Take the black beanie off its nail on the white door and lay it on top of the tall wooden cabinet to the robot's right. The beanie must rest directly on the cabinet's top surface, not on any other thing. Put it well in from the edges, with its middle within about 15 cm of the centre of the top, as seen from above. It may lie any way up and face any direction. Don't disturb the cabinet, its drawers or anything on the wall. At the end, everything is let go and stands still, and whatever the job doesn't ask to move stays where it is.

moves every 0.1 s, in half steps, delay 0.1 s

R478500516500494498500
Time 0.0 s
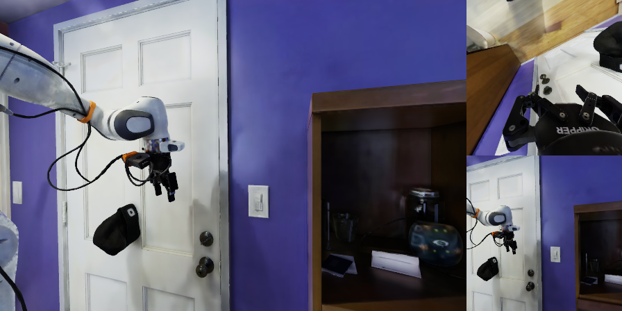C501 R440542439506598519429491570088e358461336

R454500533500490496500
R414502561501480494500
R384504581501474492500
R366504595503472490500
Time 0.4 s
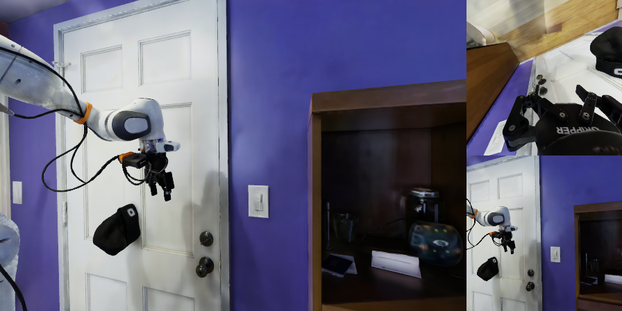C501 R433542444506598518424493565088e358461336

R362504599505472491500
R364506599507474491500
R368510597509474491500
R370516600509476493500
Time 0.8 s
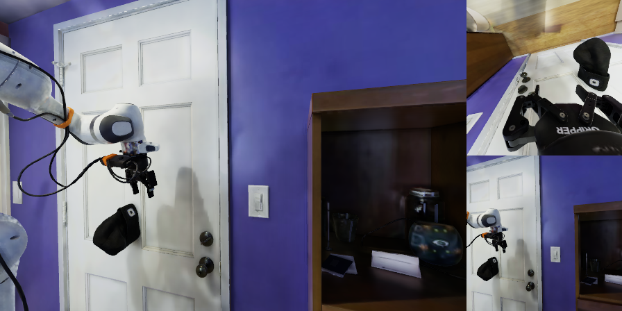C501 R411543459508598520415496552088e357461337

R369520602509476493500
R369526604507478495500
R369528608507480495500
R384528601506482497500
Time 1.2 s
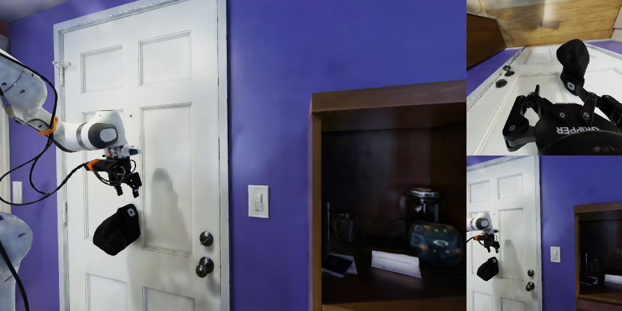C501 R391546472510597524408499540088e358460341

R398528595506486497500
R429526576506490497500
R450522563504494496500
R475512545
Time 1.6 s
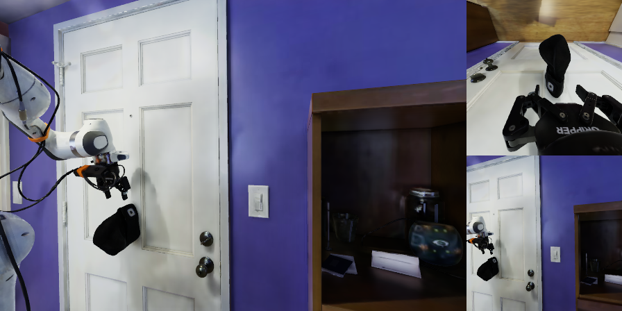C501 R375552483509596527405500532088e360458349

R488502531
R497494524
R502492518
R502492516
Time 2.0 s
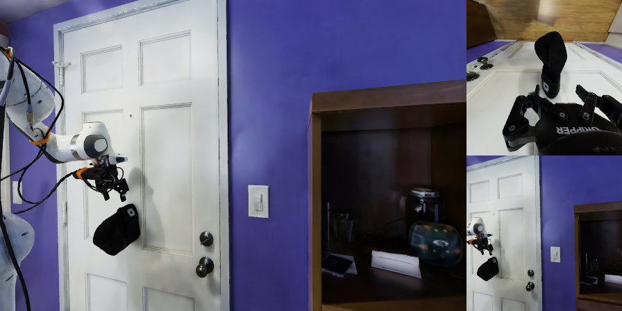C501 R372553486509596527405500531088e361458353

R502492514
R501494512
R501496510
R501500506
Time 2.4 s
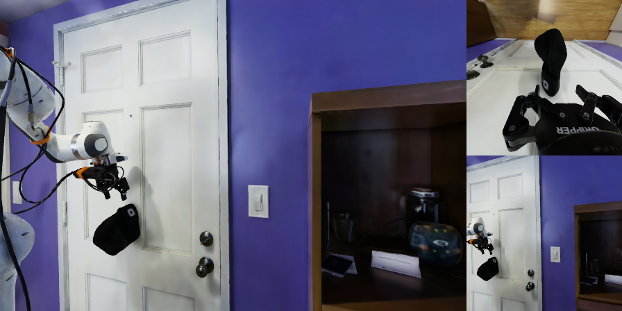C501 R372552487509595528405500532088e361458354

hold
hold
hold
hold
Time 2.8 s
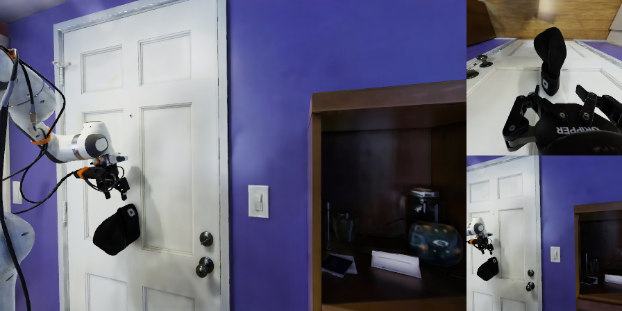C501 R372553488509595528405500532088e362458355

hold
R505532507
R508568515
R511600523
R513622526
R511614523
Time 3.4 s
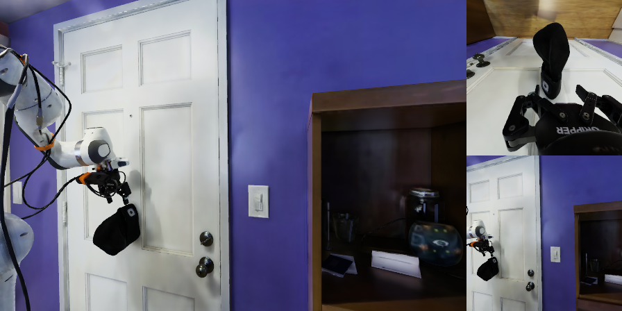C501 R373560491510595529405501532088e363458360

R510600521
R506572515
R505548511
R504526504
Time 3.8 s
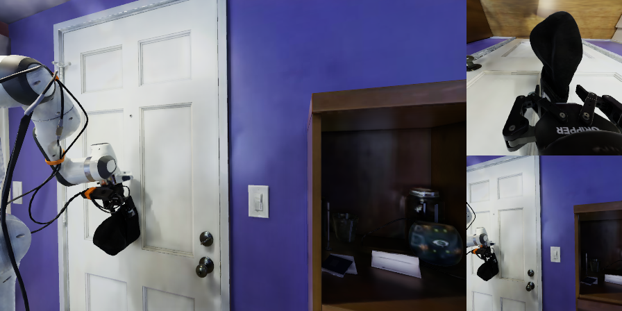C501 R375575494510595528405500532088e368459371

R502512502
R502504500
hold
hold
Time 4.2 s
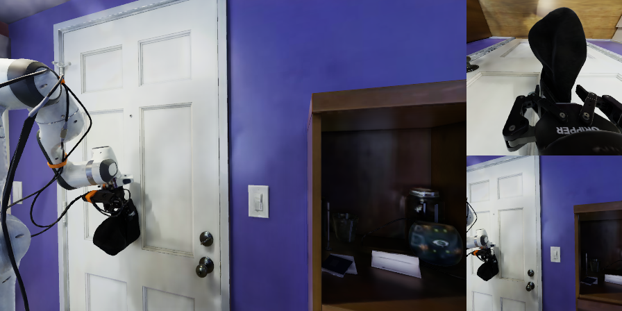C501 R375577495509595528405500532088e369459373

hold
R502500498500500500460
R502500498500500500460
R500500498500500500460
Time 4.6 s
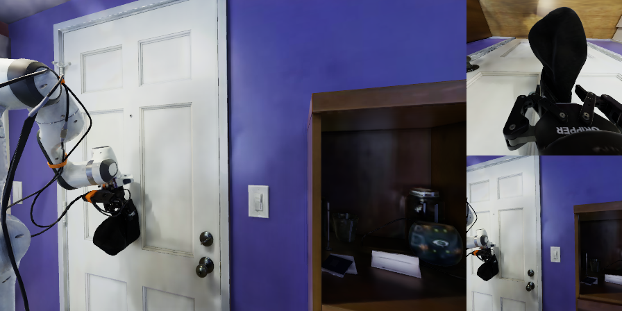C501 R375577495510595529405500532080e369459373

R500500498500500500460
R498500498500500500460
R498500498500500500460
R500500498500500500460
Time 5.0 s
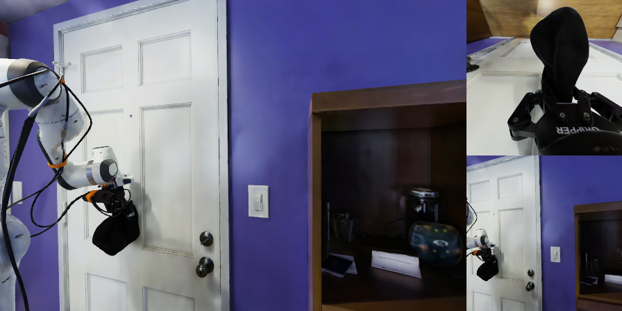C501 R375577495510595529405500532062e369459373

R500500498500500500460
R500500498500500500460
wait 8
R498494498
R498488498
R498476496
R497464494
R495454487
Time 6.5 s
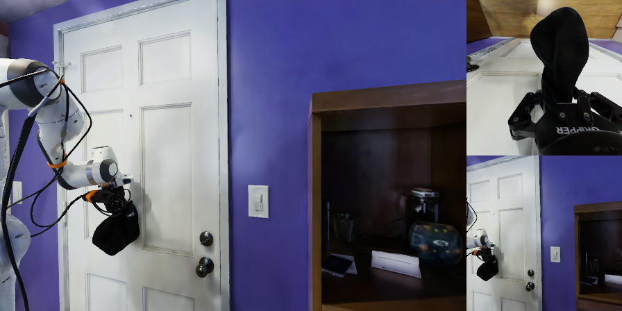C501 R375577495509595529405500532061e369459373

R494444481
R491442471
R488444460
R488460462
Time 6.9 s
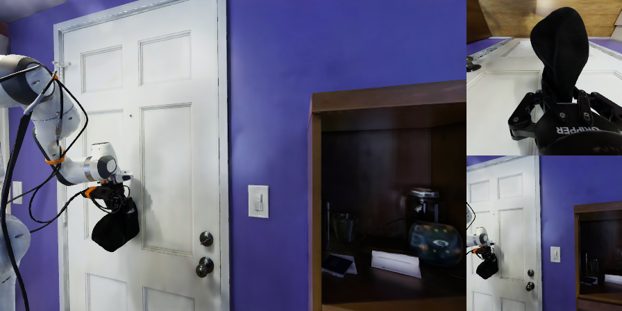C501 R375572494509595530406499533061e367459370

R490476467
R493486473
R494492479
R494492483
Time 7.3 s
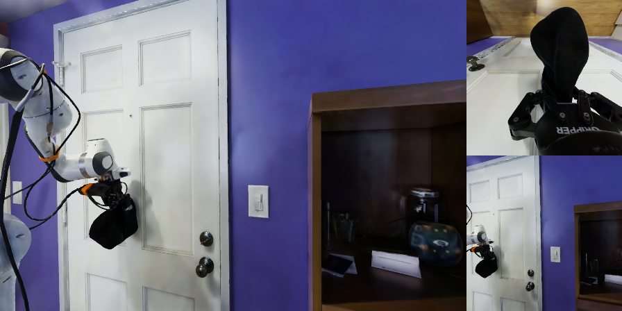C501 R374569492510595530406500533061e365458365

R495492487
R497492492
R500494496
hold
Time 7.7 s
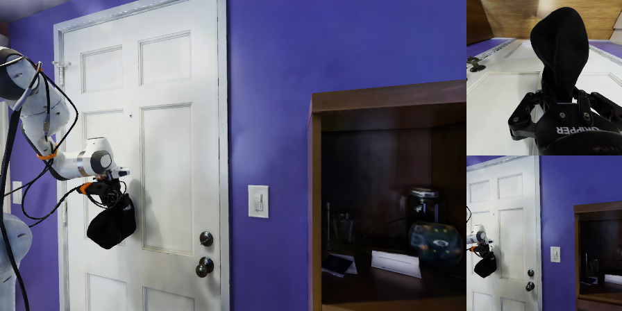C501 R373568490510595529405500532061e364458364

hold
hold
hold
hold
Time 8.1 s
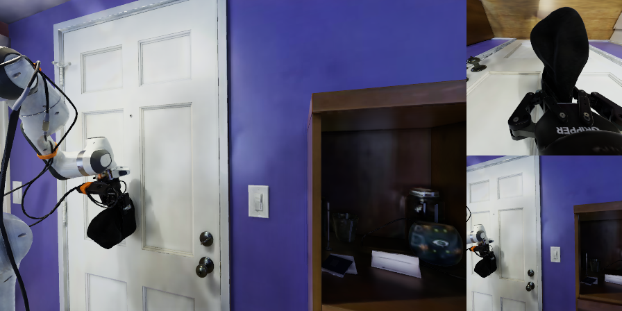C501 R373568490510595528405500532061e364458363

hold
R497492488
R497480473
R506454450504498498490
R516430431507496495490
R538402416509494491490
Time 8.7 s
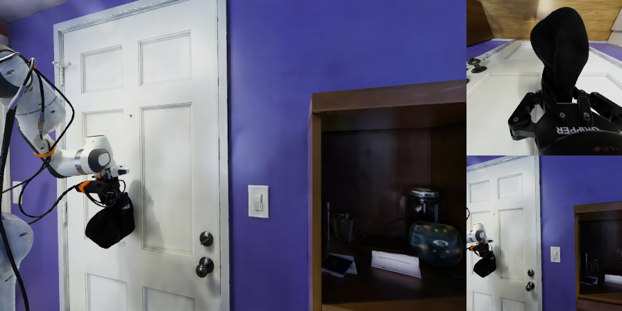C501 R373565487508595529405499531061e363458358

R555384404513494489490
R570374403516496488490
R578372404516496486490
R581376409516498484490
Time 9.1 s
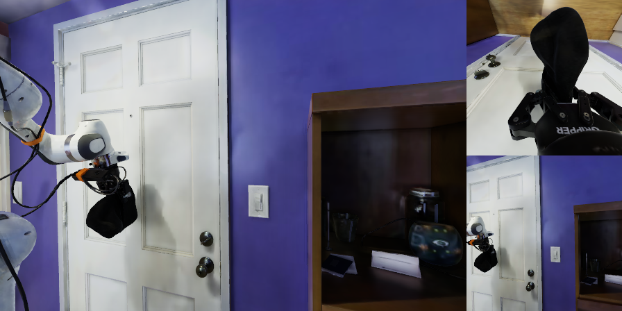C501 R381549476511593534404501528061e358460339

R583380413514500484490
R588382420514502484490
R595384424512504479490
R607384428511508477490
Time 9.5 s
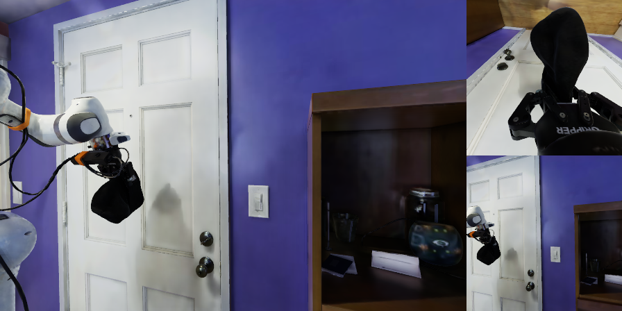C501 R392530464516590541404504528061e354467321

R613384431509510475490
R617380433507512473490
R618376437505512472490
R622374440503514472490
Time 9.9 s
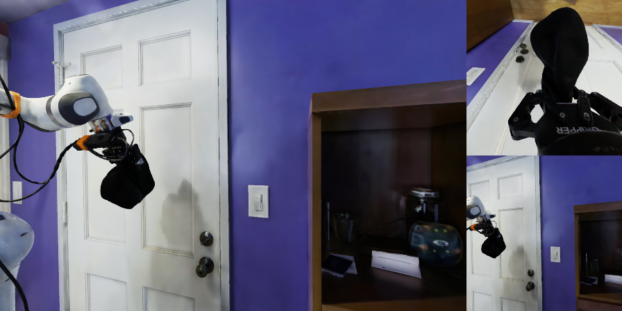C501 R406514454525585547406510531061e349474311

R624374442503514472490
R625374444501516472490
R627376444499518472490
R627376446497518471490
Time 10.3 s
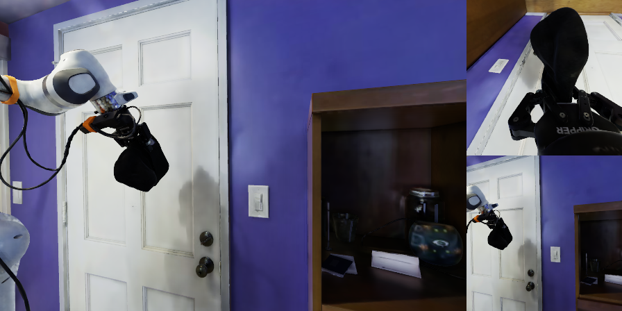C501 R421497445536580549409519537061e345477309

R629376447495518471490
R631376449493518471490
R635378451491518471490
R638378454489518471490
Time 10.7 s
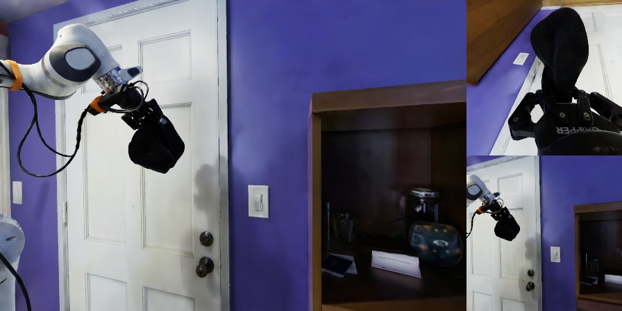C501 R437480435548574547414529543061e343476311

R642380456489518471490
R610412474488516479490
R612412475488516479490
R618408471487516476490
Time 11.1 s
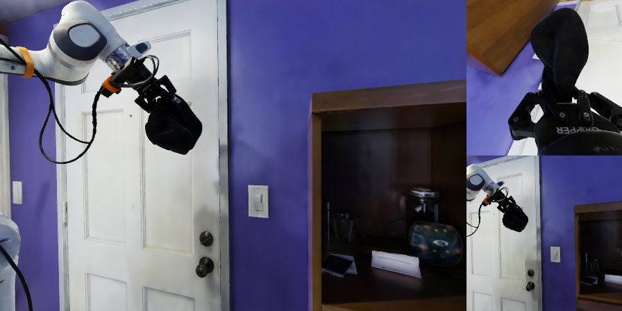C501 R453464427560568542421539548061e344472317

R635394461485516474490
R648386457485516472490
R616412473488514479490
R605426484488512479490
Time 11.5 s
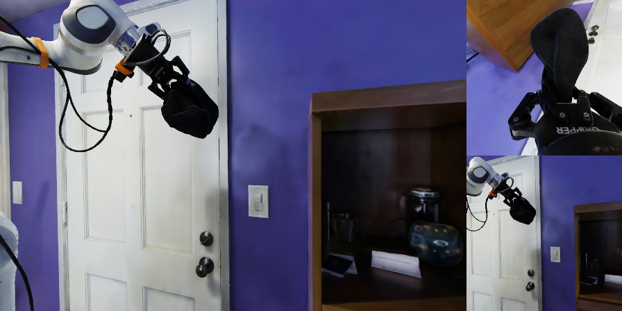C501 R467453420567564537427547550061e347469321

R598432489488512479490
R579444495490510483490
R562456501494508485490
R545468509495506487490
